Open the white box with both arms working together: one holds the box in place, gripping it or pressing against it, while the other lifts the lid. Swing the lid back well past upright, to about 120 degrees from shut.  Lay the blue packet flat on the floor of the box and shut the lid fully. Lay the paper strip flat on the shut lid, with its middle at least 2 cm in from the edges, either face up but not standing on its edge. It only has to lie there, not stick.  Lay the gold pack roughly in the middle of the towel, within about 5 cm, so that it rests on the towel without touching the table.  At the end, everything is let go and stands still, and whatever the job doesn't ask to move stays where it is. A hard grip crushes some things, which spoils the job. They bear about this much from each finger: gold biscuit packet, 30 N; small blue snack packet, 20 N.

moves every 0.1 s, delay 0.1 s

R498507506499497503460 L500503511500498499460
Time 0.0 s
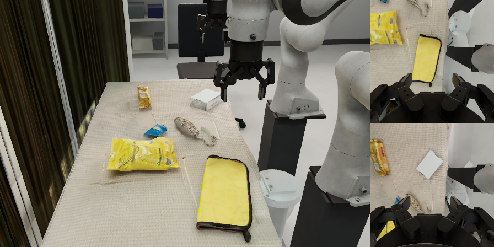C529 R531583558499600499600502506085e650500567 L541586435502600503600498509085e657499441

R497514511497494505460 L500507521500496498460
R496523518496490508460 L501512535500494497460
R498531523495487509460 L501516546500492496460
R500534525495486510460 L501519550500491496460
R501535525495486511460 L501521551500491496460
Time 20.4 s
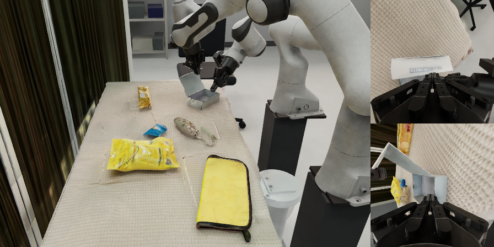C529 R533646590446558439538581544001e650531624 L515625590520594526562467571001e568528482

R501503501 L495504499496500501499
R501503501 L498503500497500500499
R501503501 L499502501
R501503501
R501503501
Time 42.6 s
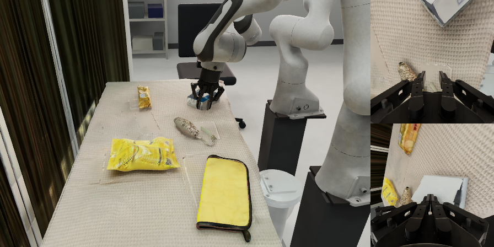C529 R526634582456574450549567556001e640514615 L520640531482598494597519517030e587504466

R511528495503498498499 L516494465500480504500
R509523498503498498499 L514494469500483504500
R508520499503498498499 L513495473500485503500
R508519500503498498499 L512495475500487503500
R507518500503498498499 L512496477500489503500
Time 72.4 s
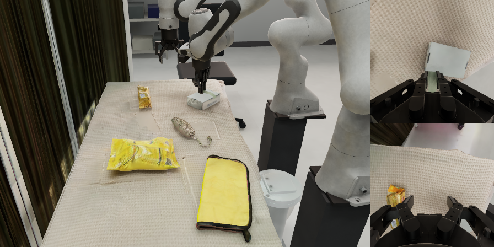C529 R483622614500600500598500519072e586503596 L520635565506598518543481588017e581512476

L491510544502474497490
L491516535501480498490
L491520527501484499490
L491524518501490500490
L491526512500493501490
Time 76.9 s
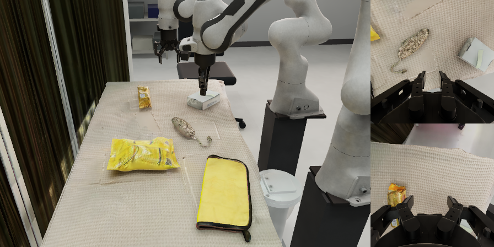C529 R482622612500600500598500521072e585503596 L520619524501599512517488598029e600496456

R478502475 L518488444495505500500
R473503470500503500500 L518488439494505500500
R475504475 L517489447495504499500
R473506475 L518488446495504500500
R472507475500503499500 L519488445495504500500
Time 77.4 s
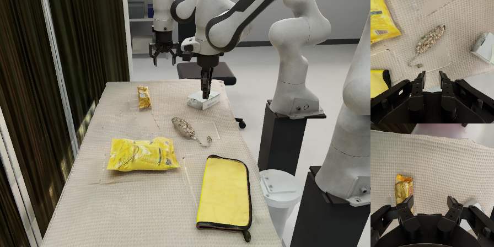C529 R477622602499600500598501521072e582503594 L522615509500600509518491598029e607493449

R469508472500503499500 L520488441495505500500
R473508477500503498500 L519490449495504499500
R473508477500503498500 L520490447496504500500
R472508477500503498500 L521490446496504500500
R470507475500503498500 L522490442495504500500
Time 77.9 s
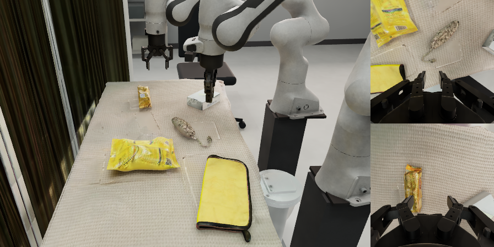C529 R470623591498600500598502521072e577506595 L524612495500600506519494598029e616491442

R474507479500503498500 L521492449496504499500
R477507483500503498500 L521492448496504499500
R479508487500503498500 L522492447496504500500
R480508489501503498500 L523492443496504500500
R483507493501503498500 L522493451496504500500
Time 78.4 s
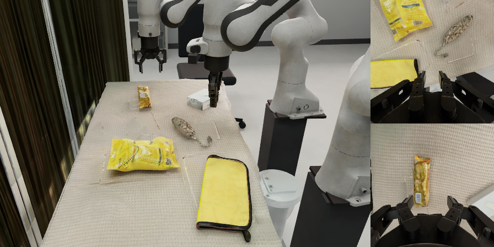C529 R463623582499600499598502521072e572509595 L527609479500600504520496598029e624491436

R486507496501503498500 L523492450497504499500
R489506500501503499500 L524492449497504499500
R491506503501503499500 L525492445497504499500
R493506505501503499500 L523494453497504500500
R493505504501503499500 L525495452497503500500
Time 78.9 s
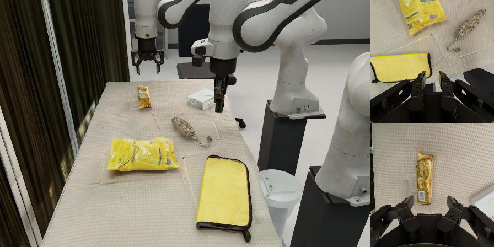C529 R461623580499600499598501521072e570511595 L530605464499600503520497598029e634492431

R493505504501503499500 L526495451497503499500
R493505503501503499500 L527495447497503499500
R493505503501503499500 L525496455497503499500
R493505503501503499500 L525496454498504499500
R493505503501503499500 L527496453498504499500
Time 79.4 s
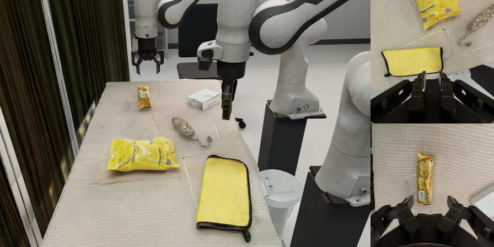C529 R461623580499600499598501521072e569511595 L534603449499600502520498598029e644495428

R493505503501503499500 L528495449498504499500
R494505502 L526497457498503499500
R495504500 L526496457498503499500
R497502499 L527497456497503499500
R498500498 L528496452497503499500
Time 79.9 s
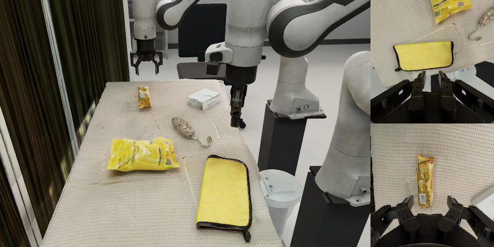C529 R460625581499600500598501518072e568513597 L538600434499600502521498598029e652498427

R500498498 L526498459498503499500
R501497498 L526498458498503499500
R502496499 L527498457498503499500
R502496499 L528497453498503498500
R502496499 L525498462498503498500
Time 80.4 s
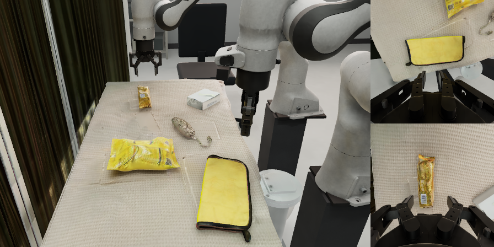C529 R459626581500600500598500518072e567514597 L543598419498600502521499598029e658501429

R502497499 L525497460498503498500
R502497499 L524495459498503498500
R503497499 L525494453498503498500
R503497499 L523494460498503498500
R503497500 L523494459498503497500
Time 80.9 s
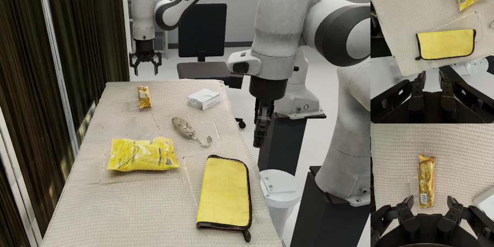C529 R459625581500600500598500518072e567514597 L548596405497600502521499598029e662502430

R503497500 L524494459498503497500
R503498500 L524494454498504497500
R503498500 L522495462498503497500
R503498501 L522495461498503496500
R503498501 L522496462498503496500
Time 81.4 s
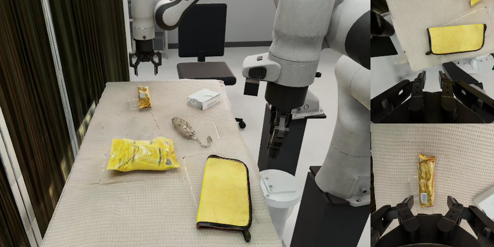C529 R459625580500600500598500518072e567514597 L552593390496600502521499598029e664503432

R503498502 L521497463498503496500e498499500
R503498502 L520498466498503496500
R503498502 L518499472499503495500
R503498502 L517499478499503495500
R503498502 L516499481499503495500
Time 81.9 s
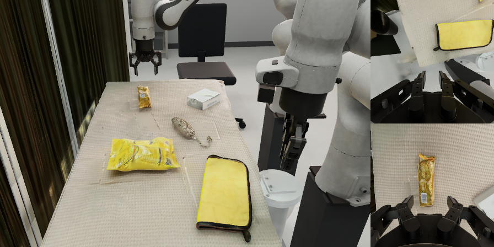C529 R459625580500600500598500518072e567514597 L556591379496600501521500598029e663503431

R503499501 L515500484498503495500
R503499501 L515500485498503495500
R503499501 L515501486498503496500
R503500500 L515501487499503496500
R503500500 L515501487499503496500
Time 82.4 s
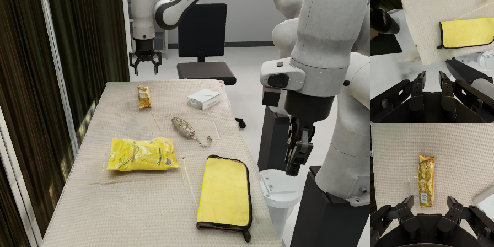C529 R459625581500600500598501518072e567514598 L557590374496600501521500598029e662502431

R503500500 L515501489499503496500
R503500500 L514501492499503496500
R503500500 L513502495499503495500
R503500500 L513502497499503495500
R503500500 L513502498499503495500
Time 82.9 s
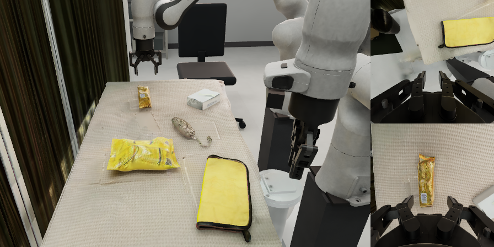C529 R459625581500600500598500518072e567514597 L557590372496600501521500598029e662502430

L512502498499503496500
L512502498499503496500
L512502498499503496500
L512502498499503496500
L512502498499503496500
